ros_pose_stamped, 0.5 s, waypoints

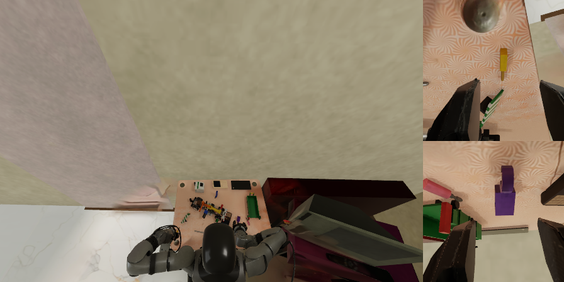R 218 -138 52, 65 -13 -75, 20 98 1, 46. L 146 246 58, 25 -8 -97, 29 96 0, 44. Camera -55 50 1145, 64 0 -77, 2 -100 2
right_pose: {position: {x: 0.2180, y: -0.1384, z: 0.0517}, orientation: {x: 0.098, y: 0.929, z: -0.031, w: 0.356}}
right_gripper: {position: 0.0462}
left_pose: {position: {x: 0.1458, y: 0.2457, z: 0.0578}, orientation: {x: 0.146, y: 0.980, z: -0.019, w: 0.131}}
left_gripper: {position: 0.0438}

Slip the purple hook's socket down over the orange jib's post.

right_pose: {position: {x: 0.2100, y: -0.1364, z: 0.0479}, orientation: {x: 0.089, y: 0.933, z: -0.028, w: 0.346}}
right_gripper: {position: 0.0449}
left_pose: {position: {x: 0.1456, y: 0.2461, z: 0.0574}, orientation: {x: 0.143, y: 0.981, z: -0.017, w: 0.131}}
left_gripper: {position: 0.0447}
